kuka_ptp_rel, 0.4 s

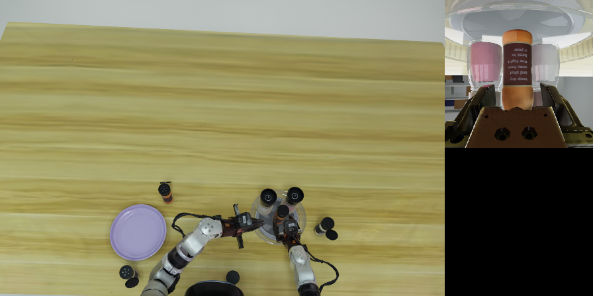R joints -1 -40 19 13 39 4 7, 322 -212 79, 86 21 -46, -23 97 1, 48. L joints -32 7 -31 -18 -11 55 -37, 265 -120 238, 24 -91 -34, 97 26 -1, 0. Camera 21 -2 1218, 44 0 -90, 5 -100 2

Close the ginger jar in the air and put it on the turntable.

R: PTP_REL {A1 11.89, A2 6.37, A3 -0.94, A4 -10.50, A5 -3.06, A6 -2.72, A7 -18.18}
R: GRIP(48.5)
